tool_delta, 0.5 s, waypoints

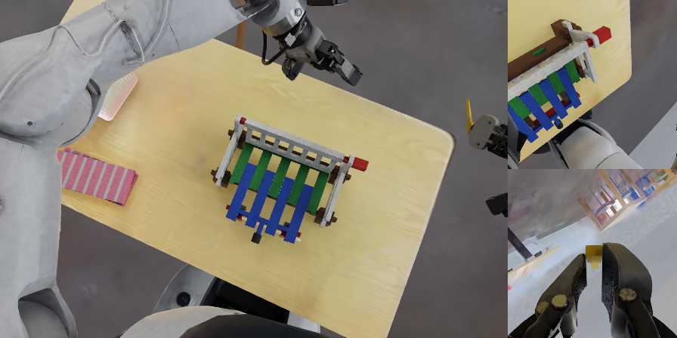R 402 604 220, -57 56 60, -79 -58 -21, 11. L 135 592 317, 58 78 -24, 63 -62 -47, 119. Camera 920, 0 97 24, 100 0 0

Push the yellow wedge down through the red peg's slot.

R486513543448463563489 L503501499499500498501
